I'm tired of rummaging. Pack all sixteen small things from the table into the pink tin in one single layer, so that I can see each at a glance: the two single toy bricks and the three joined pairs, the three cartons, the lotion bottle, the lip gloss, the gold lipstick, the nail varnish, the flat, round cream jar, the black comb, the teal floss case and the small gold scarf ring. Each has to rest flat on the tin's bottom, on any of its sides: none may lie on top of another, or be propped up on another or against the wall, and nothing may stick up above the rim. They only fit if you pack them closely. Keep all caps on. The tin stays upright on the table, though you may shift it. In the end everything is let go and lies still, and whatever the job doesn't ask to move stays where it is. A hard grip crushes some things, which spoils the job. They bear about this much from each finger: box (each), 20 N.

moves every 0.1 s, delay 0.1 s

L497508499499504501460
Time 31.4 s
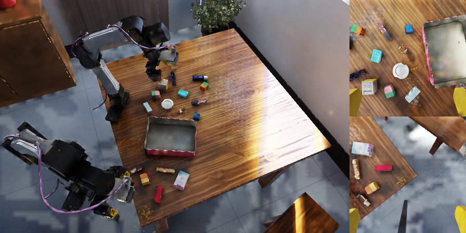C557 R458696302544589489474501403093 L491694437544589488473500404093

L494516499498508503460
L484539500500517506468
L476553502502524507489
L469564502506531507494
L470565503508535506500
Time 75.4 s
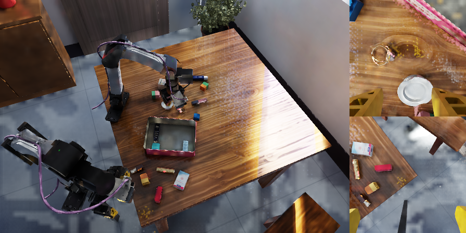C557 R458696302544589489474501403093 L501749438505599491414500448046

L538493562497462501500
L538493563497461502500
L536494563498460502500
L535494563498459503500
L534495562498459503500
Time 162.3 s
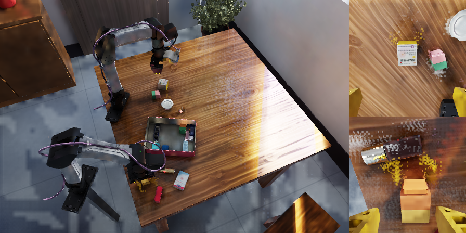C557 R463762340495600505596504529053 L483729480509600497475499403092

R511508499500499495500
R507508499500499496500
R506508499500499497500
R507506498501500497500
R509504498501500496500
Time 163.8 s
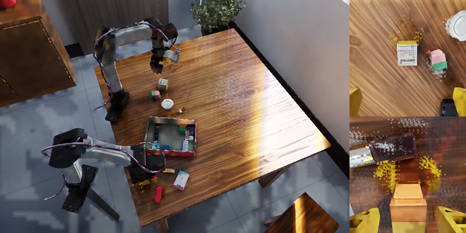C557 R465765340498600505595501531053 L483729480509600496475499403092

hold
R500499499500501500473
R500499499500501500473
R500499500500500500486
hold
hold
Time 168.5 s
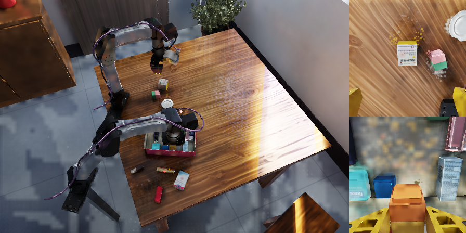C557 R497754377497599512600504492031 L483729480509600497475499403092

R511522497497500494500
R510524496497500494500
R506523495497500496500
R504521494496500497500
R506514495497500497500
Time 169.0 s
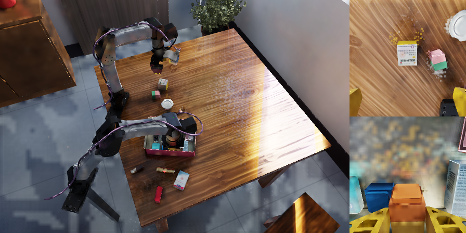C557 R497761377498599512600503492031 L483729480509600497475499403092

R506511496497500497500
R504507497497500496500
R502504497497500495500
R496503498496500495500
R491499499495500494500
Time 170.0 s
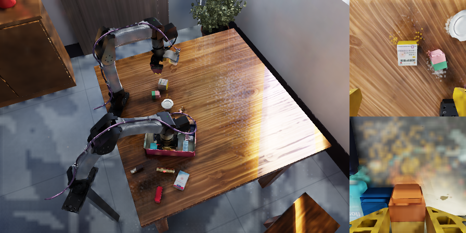C557 R490764378497600507600503492031 L483729480509600497475499403092

R493496496497501495500
R492496496496500496500
R494496496497500496500
R493497496497500497500
R492498496497500497500
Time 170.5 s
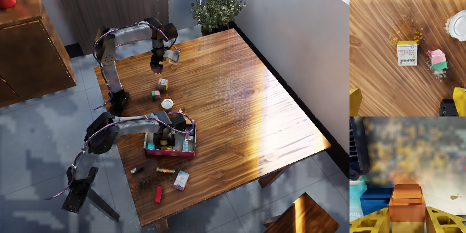C557 R487764378498600506600503492031 L483729480509600497475499403092

R492498496497500497500
R494498495497500497500
R496498495497500497500
R498498495498500497500
R498498495497500497500
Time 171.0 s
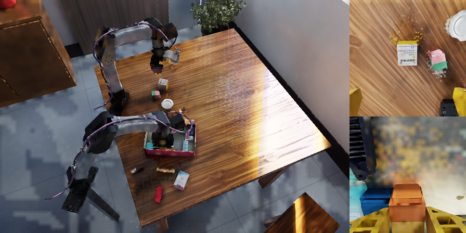C557 R485764379497600505600503492031 L483729480509600497475499403092

R498498495498500497500
R498498495498500497500
R499498495498500497500
R501498496498500498500
R502498497
R503498498
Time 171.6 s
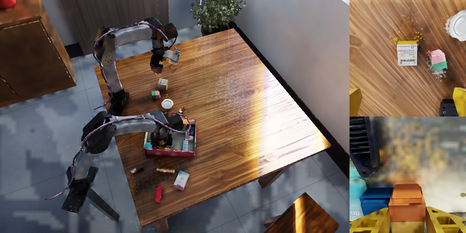C557 R484764378499600504600502492031 L483729480509600497475499403092

R503498498
R503498498
R502498499
R502498499
R502498500
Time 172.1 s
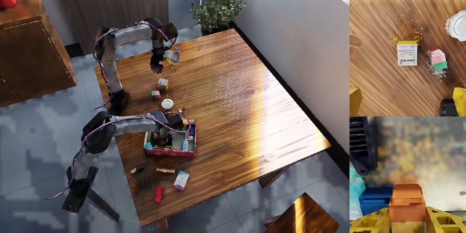C557 R484764377499600503600501492031 L483729480509600497475499403092

R501498500
R501498501
R501498501
R501498501
R501498501
R501498501
R501498501
R501498501
R501498502
R500498501
R501499501501500499514
R501499501501500499507
hold
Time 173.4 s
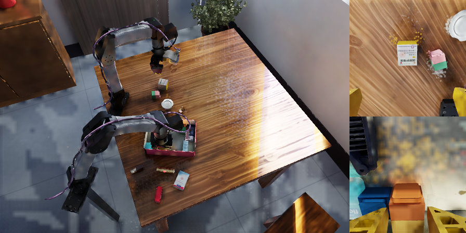C557 R484764377499600503600501492038 L483729480509600497475499403092

hold
hold
hold
hold
R495492498499500502500
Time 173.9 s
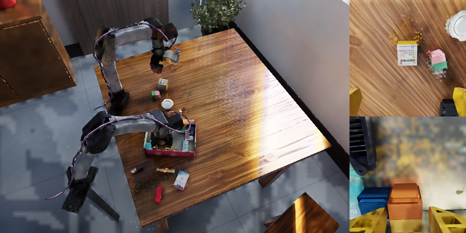C557 R485764378501600503600500492038 L483729480509600497475499403092

R491484496498500504500
R490463494497501505500
R491443493497502505500
R498448490499513502500
R500462485500524500500
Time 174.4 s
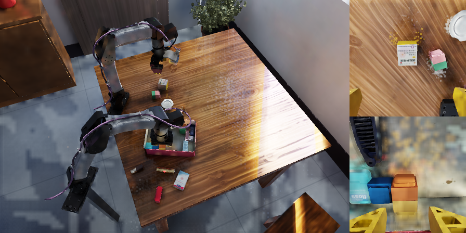C557 R486754378501600504600499491038 L483729480509600497475499403092

R498484474500540503500
R501497467501553504500
R501502463501562504500
R499503463502566504500
R503501466502568501500
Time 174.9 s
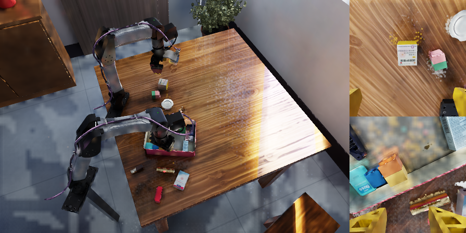C557 R486747369503600504582500443038 L483729480509600497475499403092

R507500467501569500500
R510505466501569498500
R512510464501567498500
R508520466500555499500
R506525469499544500500
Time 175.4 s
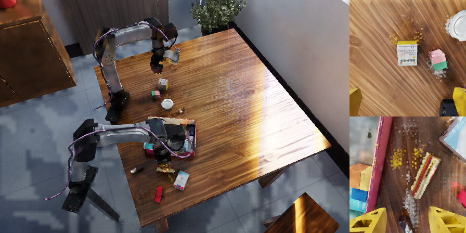C557 R487749357505600502517502401038 L483729480509600497475499403092

R505520480499528499500
R506511489499516499500
R507504494499508498500
R506502495498505498500
R504503495498504499500
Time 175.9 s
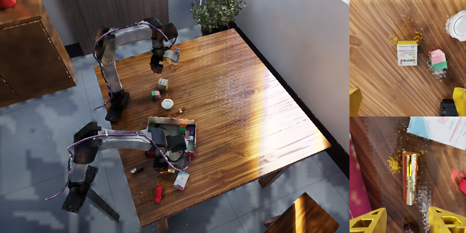C557 R487754352504600501489502401038 L483729480509600497475499403092

R503503495498503499500
R502502495
R501503496
R500503497
R499503498
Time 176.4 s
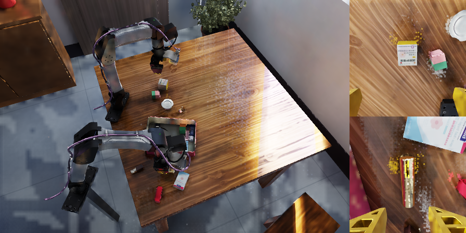C557 R488754351506600500486501401038 L483729480509600497475499403092

R499502499
R499502500
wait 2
R501505501
R503509501500499499500
R505519503
R505527503501498499500
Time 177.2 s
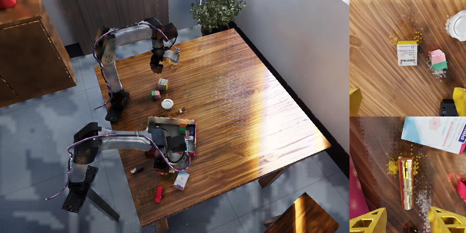C557 R489755350507600500486501401038 L483729480509600497475499403092

R506525504
R505526504
R504525504
R501525504
R501523504
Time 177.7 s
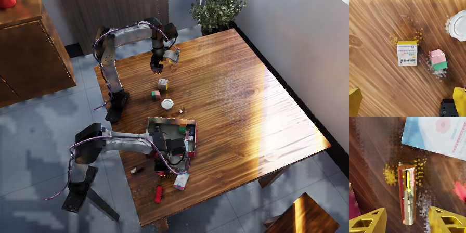C557 R489761350509600500486501401038 L483729480509600497475499403092

R501521504
R501517504500498502500
R498517503500498503500
R496517503500497504500
R494518503499497505500
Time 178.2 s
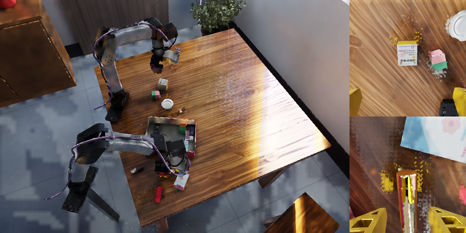C557 R490764351509600500486501401038 L483729480509600497475499403092

R494517503499498504500
R495515503500498504500
R496513503500498503500
R498511503500497503500
R497511504500498503500
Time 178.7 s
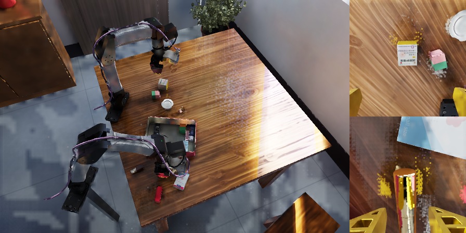C557 R489766350508600500486501401038 L483729480509600497475499403092

R497511504500498503500
R498509503500498502500
R499505502
R499502502
hold
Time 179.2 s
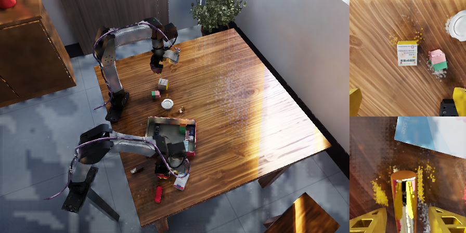C557 R488769350506600499486500401038 L483729480509600497475499403092

hold
hold
hold
hold
R499500501500499501477
R500499501500499500477
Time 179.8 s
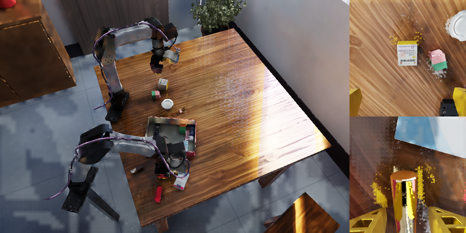C557 R488769350506600499487500401033 L483729480509600497475499403092

R500499501500500500488
R501499501500500500495
R501499501500500500495
R501499501500500500495
R498491500500500502505
R494483499500500503500
R492462499500500504500
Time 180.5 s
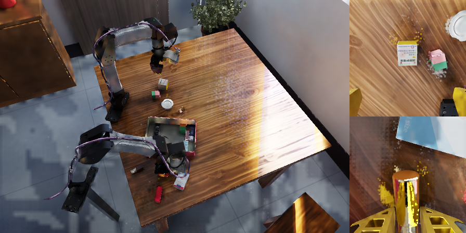C557 R488769350505600499487500401021 L483729480509600497475499403092

R490443499499500505500
R494437502500498502500
R495439505501495499500
R492453518501483498500
R492464530502471498500
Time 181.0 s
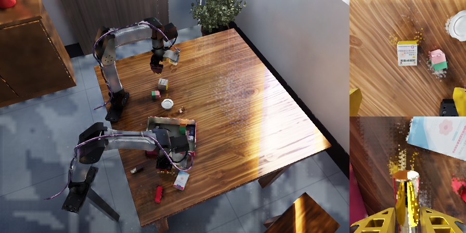C557 R490756352504600499490499400021 L483729480509600497475499403092

R491472545502458498500
R491474552502449498500
R491478554502444499500
R490483554502442500500
R489490552501441502500
